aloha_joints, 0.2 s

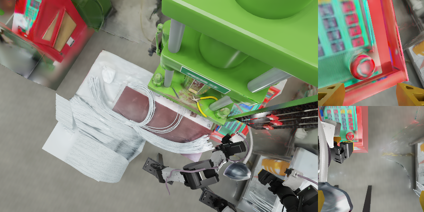R joints -13 77 97 -83 -6 -11, 275 -243 305, 46 1 -89, 0 -100 -1, 94. L joints -42 120 68 5 -4 -24, 392 -128 15, 56 -38 -74, -34 -91 22, 49. Camera 201 313 1107, 15 8 -99, 47 -88 0
[-0.728, 2.098, 1.179, 0.085, -0.076, -0.425, 0.52, -0.222, 1.344, 1.689, -1.455, -0.105, -0.188, 1.00]

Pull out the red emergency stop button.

[-0.716, 2.113, 1.184, 0.089, -0.077, -0.403, 0.53, -0.222, 1.344, 1.689, -1.455, -0.105, -0.188, 1.00]
